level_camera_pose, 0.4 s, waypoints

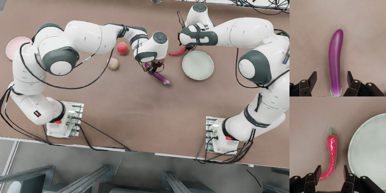R 277 1049 643, 0 100 0, 60 0 -80, 52. L 81 1041 467, 0 100 0, 66 0 75, 69. Camera 1136, 1 96 26, 100 -1 0
R569762411500600500560500420052 L520760367500600500566500575069

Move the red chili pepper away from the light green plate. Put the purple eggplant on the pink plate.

R569780412500600499560500420040 L521779367500600500564500577068
